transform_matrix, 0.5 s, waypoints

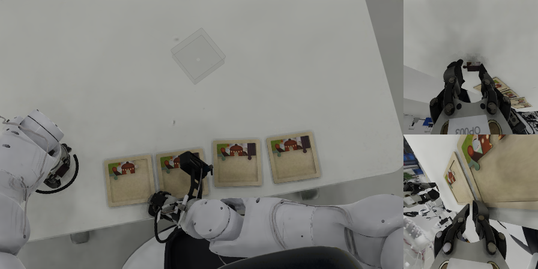R 339 135 15, 43 57 -71, -42 -56 -71, 6. L 444 331 32, -3 3 -100, 67 -74 -4, 34. Camera 131 59 1392, 24 -4 -97, -18 -98 0
right matrix: 0.799 -0.424 0.427 0.339 -0.602 -0.564 0.566 0.135 0.001 -0.709 -0.706 0.015; gripper: 0.006
left matrix: 0.742 0.670 -0.025 0.444 0.670 -0.741 0.035 0.331 0.005 -0.042 -0.999 0.032; gripper: 0.034

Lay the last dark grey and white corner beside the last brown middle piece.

right matrix: 0.799 -0.424 0.427 0.339 -0.602 -0.564 0.566 0.135 0.001 -0.709 -0.705 0.015; gripper: 0.007
left matrix: 0.300 0.954 -0.024 0.428 0.954 -0.300 0.011 0.209 0.003 -0.026 -1.000 0.038; gripper: 0.032
